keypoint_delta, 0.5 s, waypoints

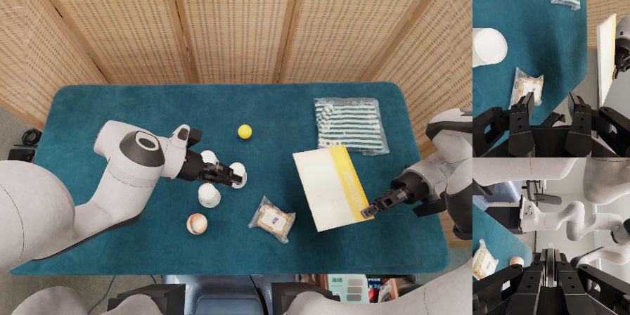R 330 651 112, -88 2 -47, -2 -100 -1, 7. L -16 659 199, 81 57 -13, 55 -82 -11, 42. Camera 851, -1 93 37, 100 1 0

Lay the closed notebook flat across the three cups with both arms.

R494512573533487451534501452 L579566557512359519576390506
